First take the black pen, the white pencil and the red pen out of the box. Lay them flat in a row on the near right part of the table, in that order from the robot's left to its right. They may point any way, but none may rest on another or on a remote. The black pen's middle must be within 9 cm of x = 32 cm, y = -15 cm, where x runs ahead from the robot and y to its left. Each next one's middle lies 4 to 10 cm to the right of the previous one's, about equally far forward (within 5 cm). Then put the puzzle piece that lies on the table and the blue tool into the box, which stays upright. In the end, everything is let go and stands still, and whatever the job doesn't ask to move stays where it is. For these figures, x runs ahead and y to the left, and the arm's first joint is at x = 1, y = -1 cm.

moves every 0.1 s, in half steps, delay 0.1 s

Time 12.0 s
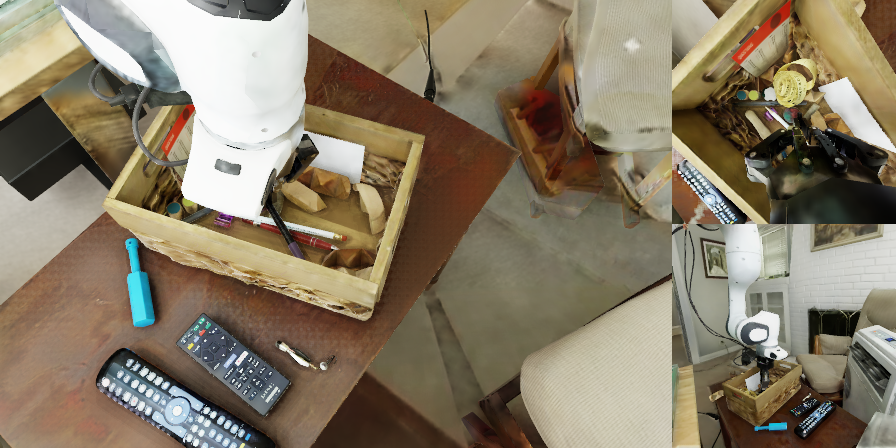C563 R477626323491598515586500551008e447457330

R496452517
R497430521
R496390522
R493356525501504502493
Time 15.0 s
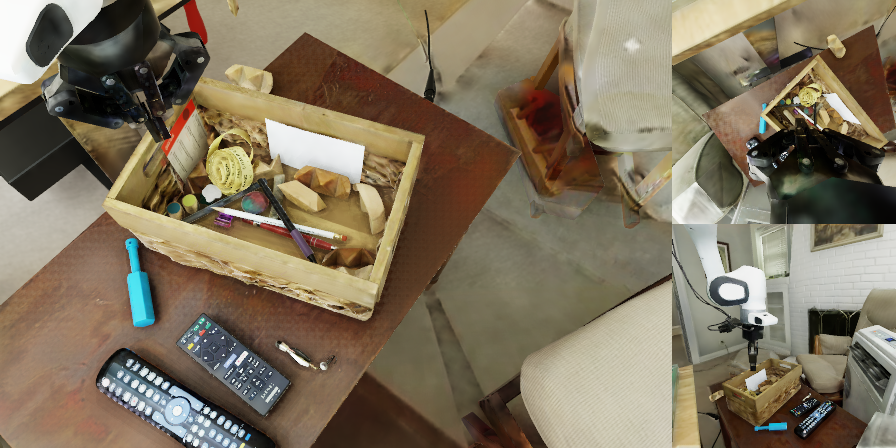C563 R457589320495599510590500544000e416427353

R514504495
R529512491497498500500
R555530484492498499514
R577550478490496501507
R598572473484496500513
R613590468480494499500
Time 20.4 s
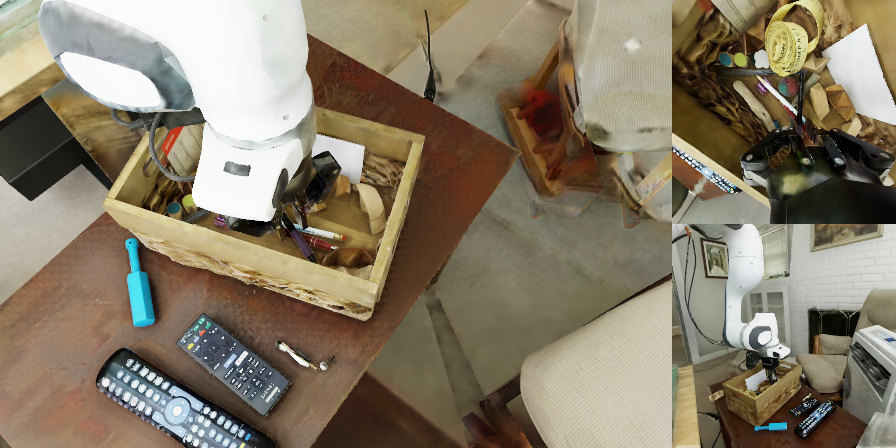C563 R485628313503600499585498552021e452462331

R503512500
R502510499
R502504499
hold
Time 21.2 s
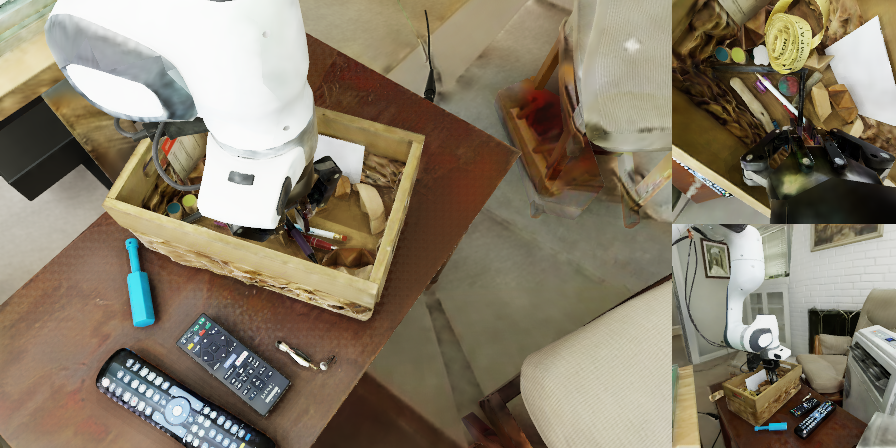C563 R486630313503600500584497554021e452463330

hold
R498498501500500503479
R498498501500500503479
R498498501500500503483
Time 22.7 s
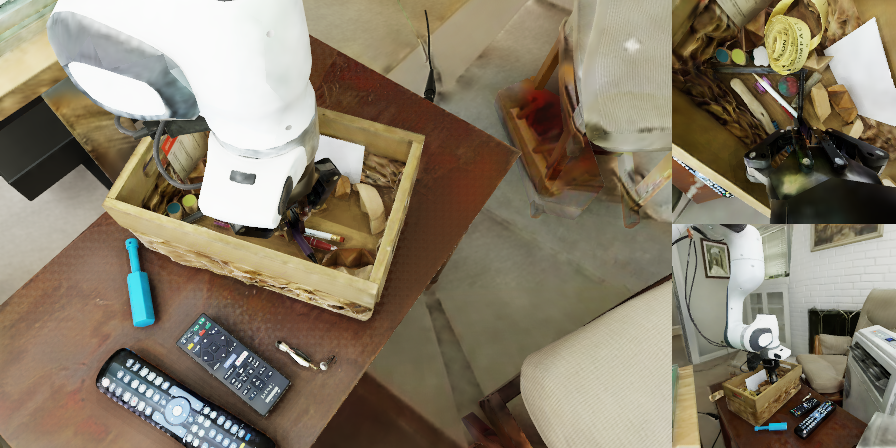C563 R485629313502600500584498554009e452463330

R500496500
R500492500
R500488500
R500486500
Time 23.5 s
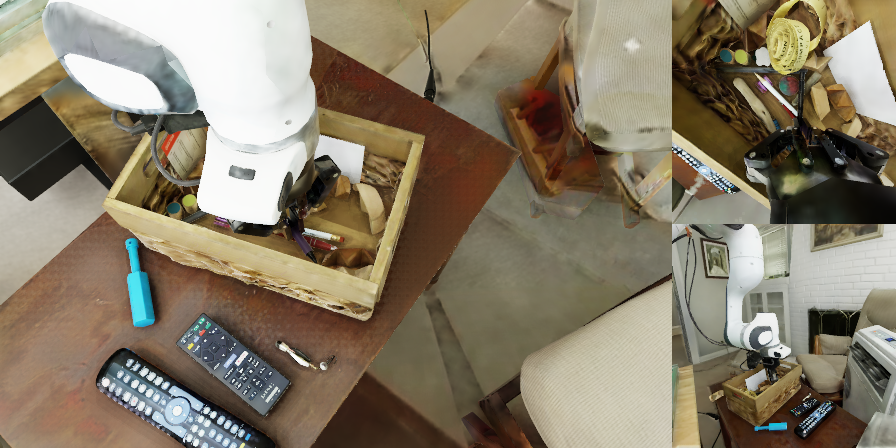C563 R485628313502600500584499554009e451461331

R501494502
R501496502
R501498502
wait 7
R501488502
R501478502
R500448500
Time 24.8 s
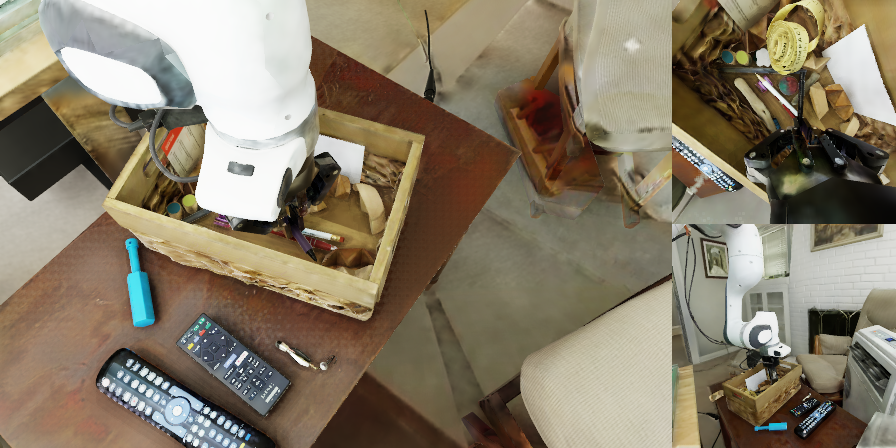C563 R486626313502600500584498554009e450459332

R497424500
R488384495500502500491
R477352491500504500491
R446334481501504502491
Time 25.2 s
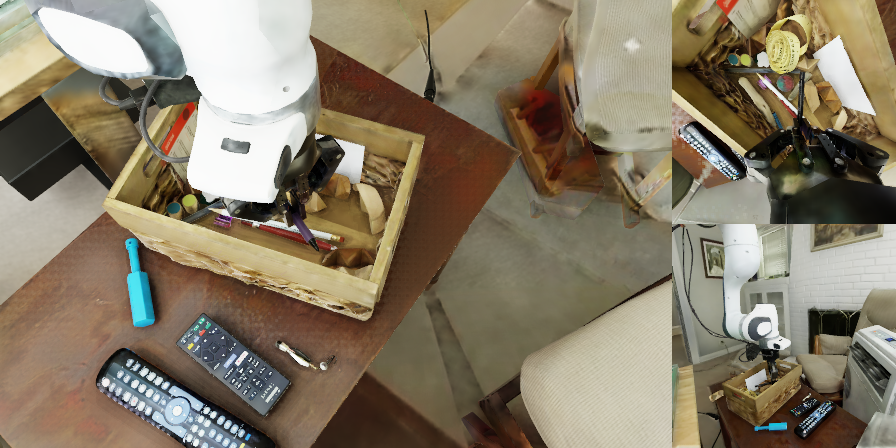C563 R486615313503600500585497552009e442450334

R418328473500506503491
R377358459500508503491
R349392448500508503491
R329444444500508503491
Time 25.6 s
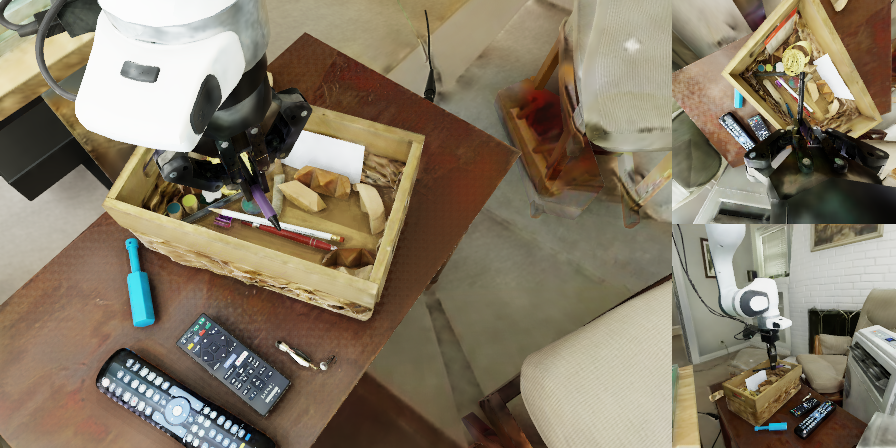C563 R476595308502600501587498549009e425436339

R327482441498510501491
R335522442500510500491
R347548440499510498491
R368584437497508497491
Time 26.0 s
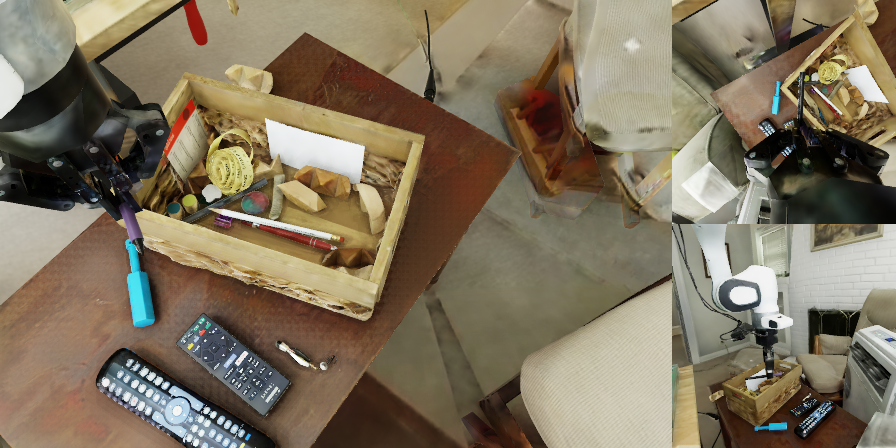C563 R449592300499600502590500544009e413430341

R384614440497506497491
R417644450497504497491
R443662456497504497491
R473660463
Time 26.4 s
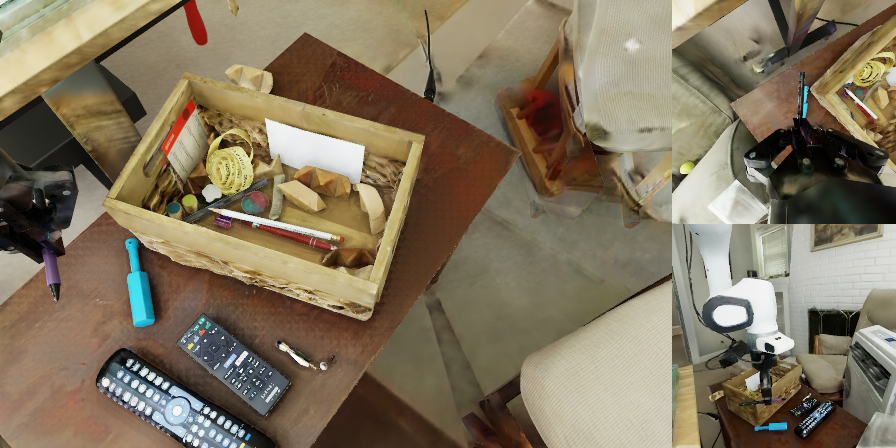C563 R429606294500600501593500538009e413439327

R494652468
R505630472
R508610472497494500491
R508588472494496500491
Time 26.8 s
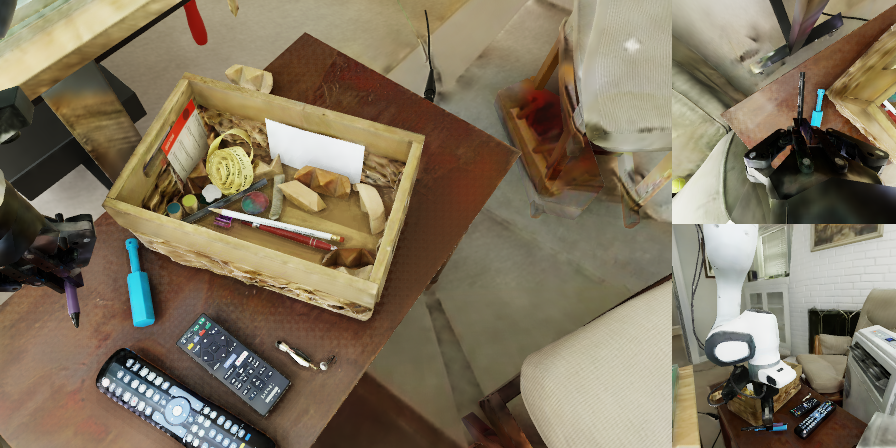C563 R427623294500600503593499538009e418454313

R505572472494498500491
R503556473494498500491
R503548476494498500491
R502538477494498500491
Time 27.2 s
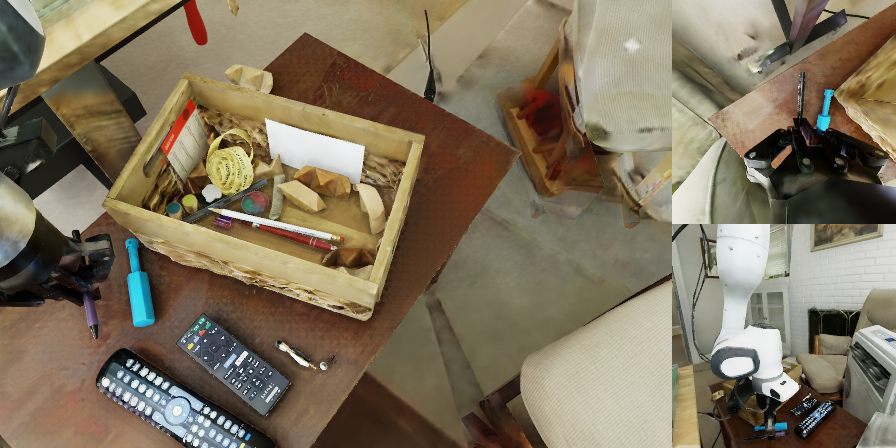C563 R428630293500600504592499538009e420461308

R500532479494498500491
R501528480494498500491
R501524480493498501491
R500522482493498501491
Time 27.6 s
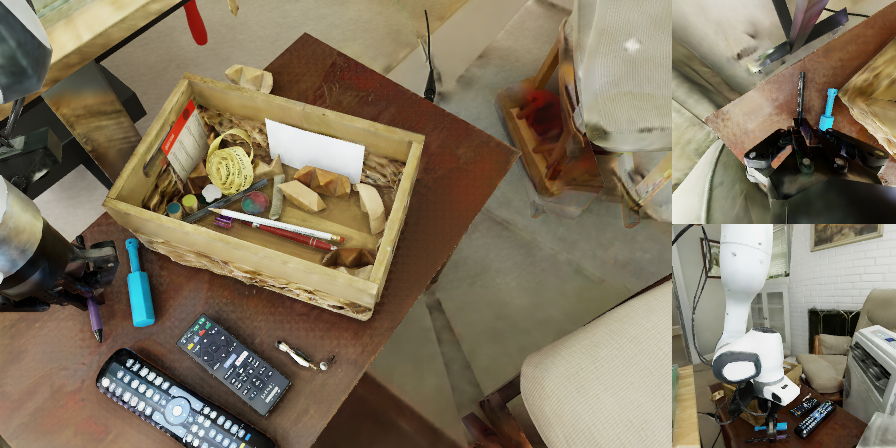C563 R428632292500600504592499539009e421463307

R501520483494498500491
R501518483494500500491
R500518482494500500491
R498516486
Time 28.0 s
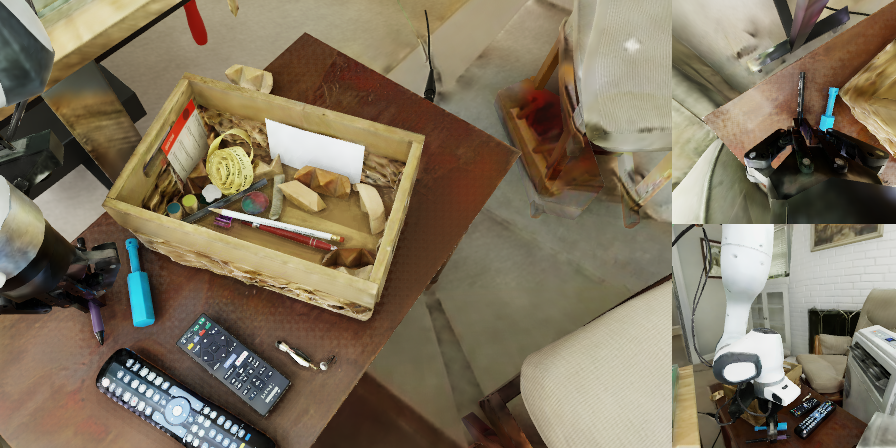C563 R428633291500600502592499539009e422465307

R501514492
R502508496
hold
hold
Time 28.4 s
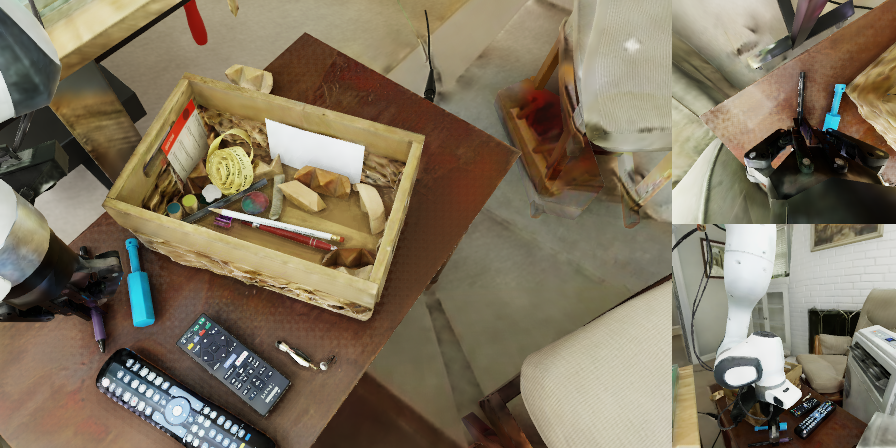C563 R428635290500600501592500539009e423467306

R497496500
R498496501
R498496501
R500496503
R500496503
R500496503
R500496503
R500496503
R500496503500500500514
R500496503500500500509
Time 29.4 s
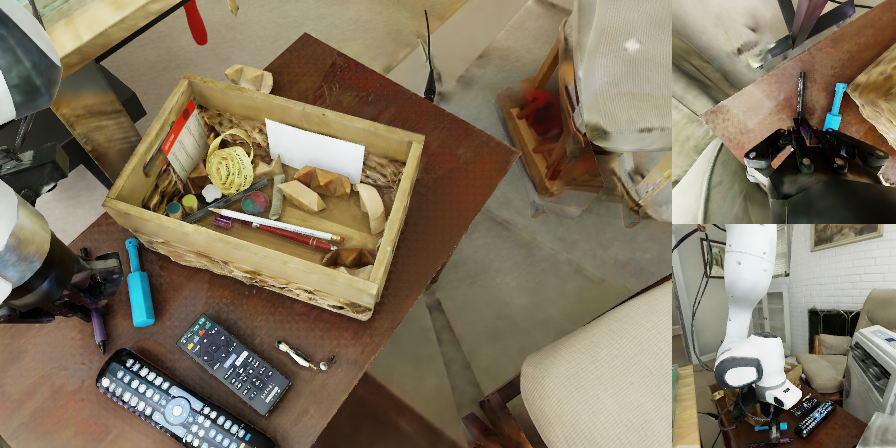C563 R428635290500600501592500539009e423467306

R500478503500500500509
R500460503
R500426500
R498396501
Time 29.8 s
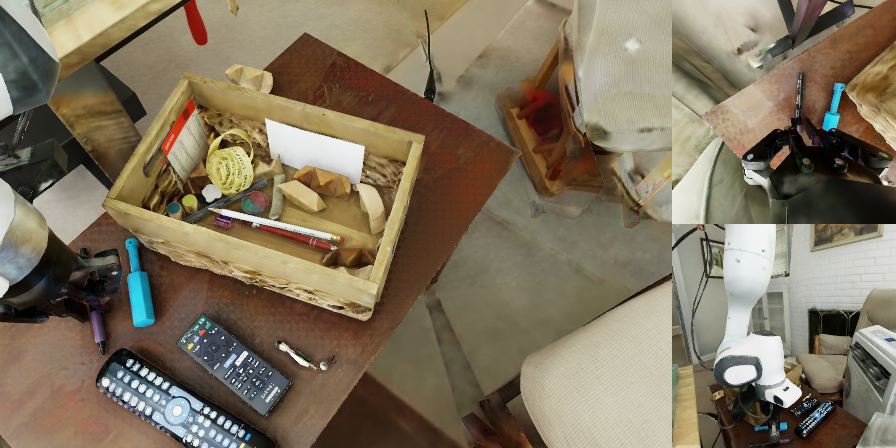C563 R428633290500600500592500539018e423464307

R502362509501494502500
R506338516503486503500
R529326536504470505500
R546324553505456506500
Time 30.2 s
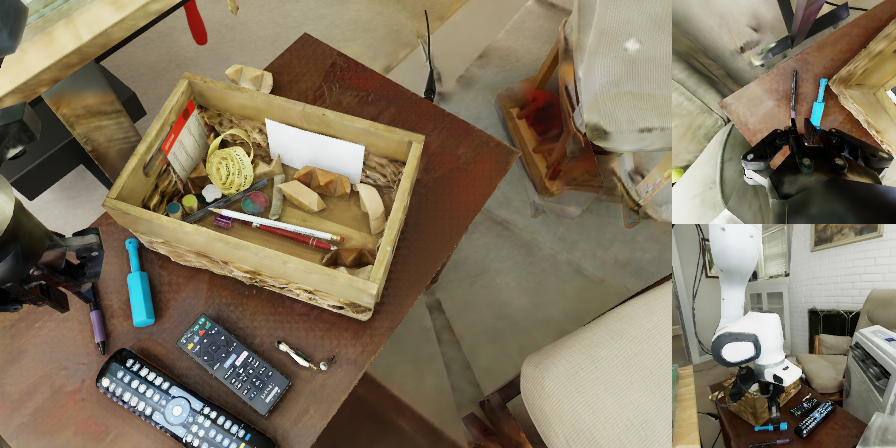C563 R431615289500600499590500543018e418448319

R574348579504440507500
R593374594502430509500
R608418605499424511500
R619454609498420513500
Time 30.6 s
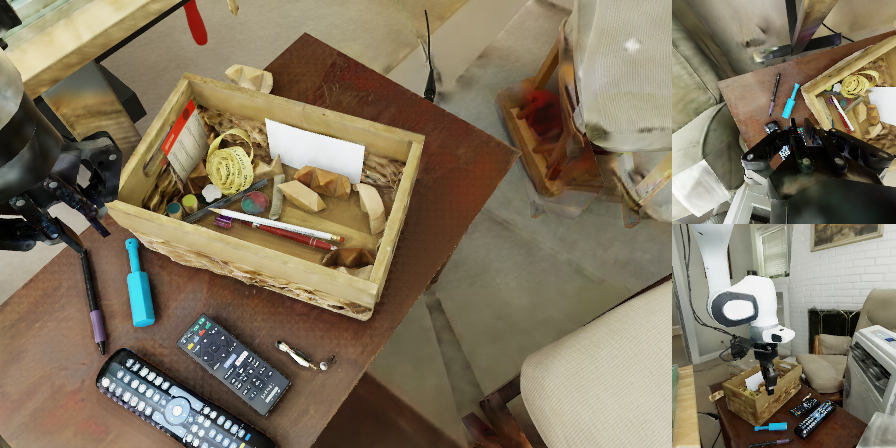C563 R445596301499600500573501568018e415433337

R616504600498422513500
R612542589496430511500
R585578558496442511500
R563608530498454510500
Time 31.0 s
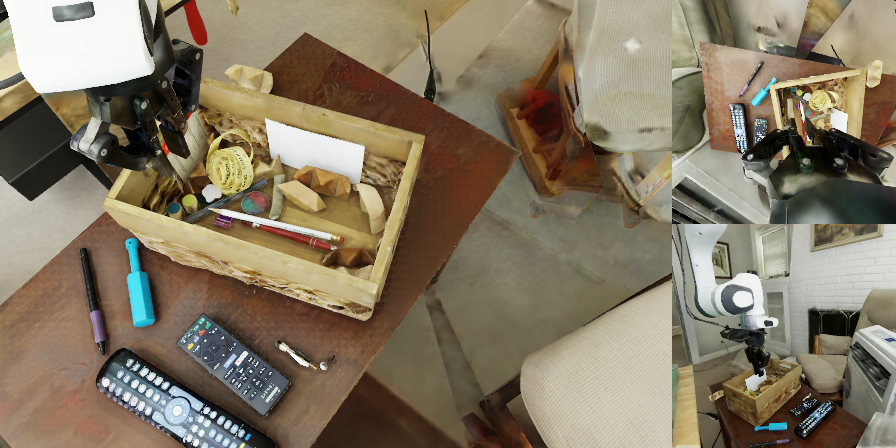C563 R460595317496600497544504590018e421432344

R541618504498466507500
R527618492498476504500
R518602484498484504500
R514586483497488503500
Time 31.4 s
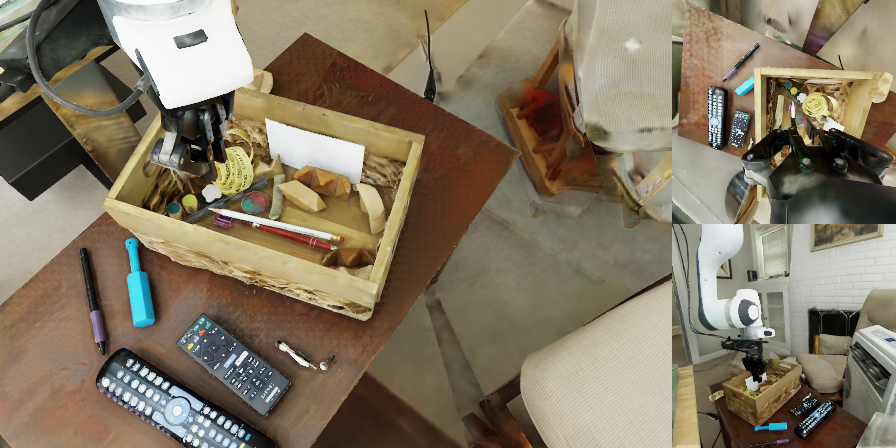C563 R465610321493600496526506596018e437441340

R514566483498492501500
R511552482
R511538485
R508530485
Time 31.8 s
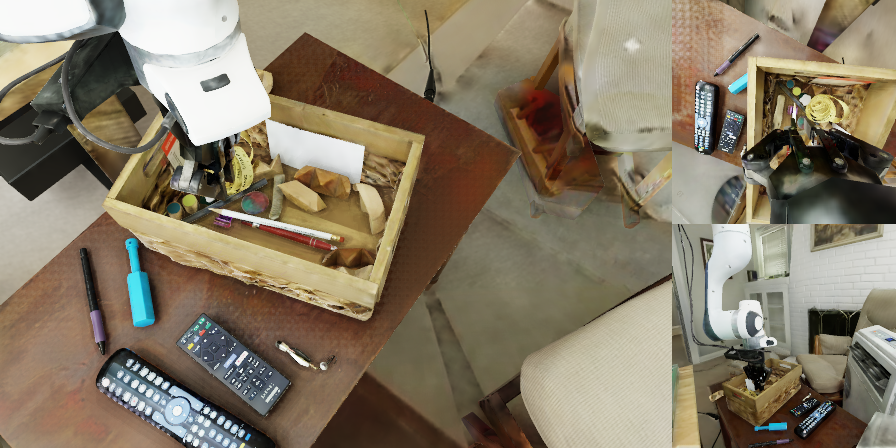C563 R466617320492600496523506597018e445448338

R508522488
R508518491
R509516492
R509514492
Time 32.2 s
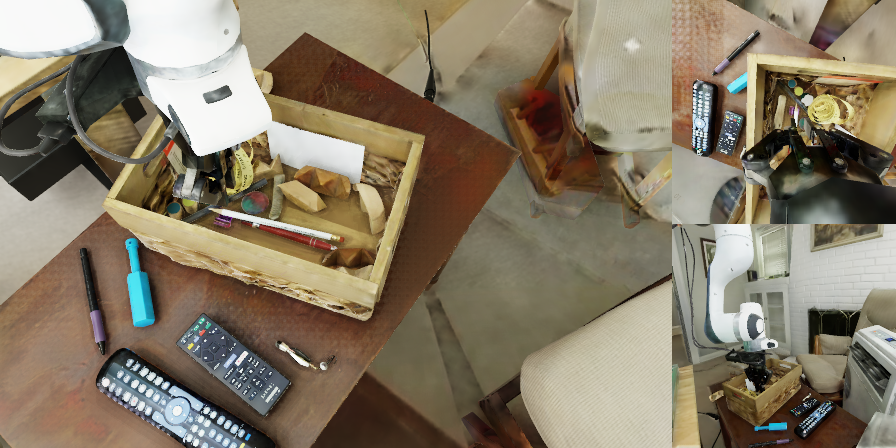C563 R466618320492600496523506597018e446450338

R509514492
R508512491
R506512492
R503510495
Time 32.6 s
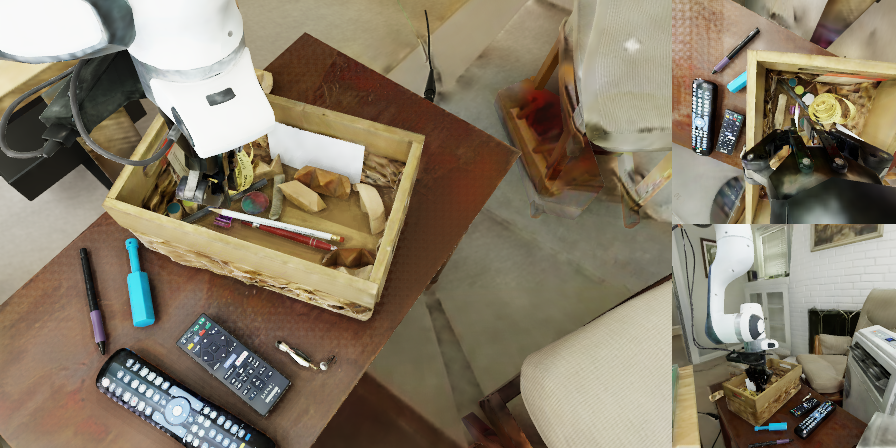C563 R466619319492600495523506597018e447451338

R503506497
hold
hold
hold
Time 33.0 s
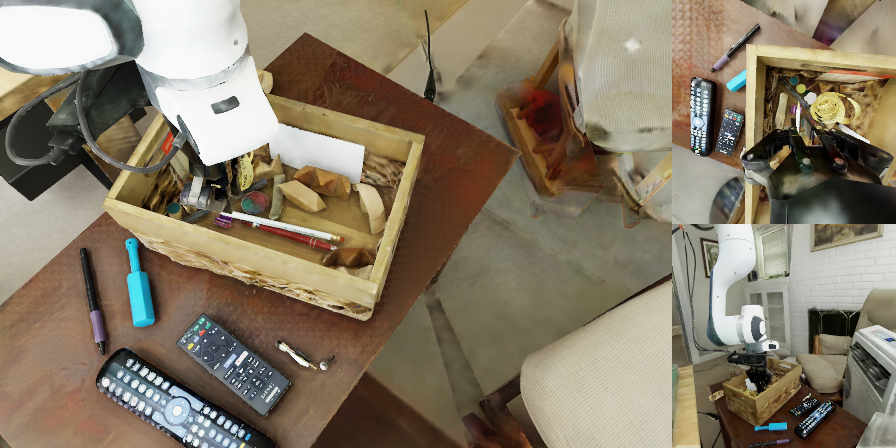C563 R467620318492600495523507597018e449452338

R498496501
R498496501
R498496501
R498496501
R498496501
R498496501
R498496501
R498506504497500500500
R497516505
R494528508496500501500
R494542511494500502500
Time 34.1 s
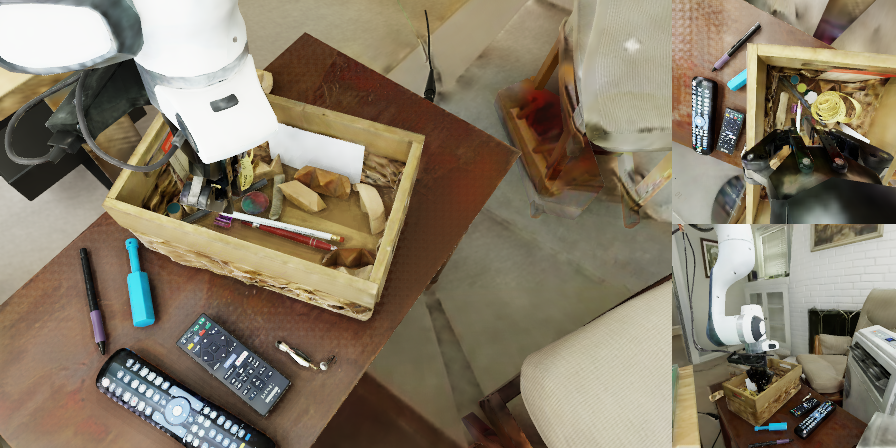C563 R467620319493600494523508597018e451454340

R492548507
R493552501
R498548494
R499542487
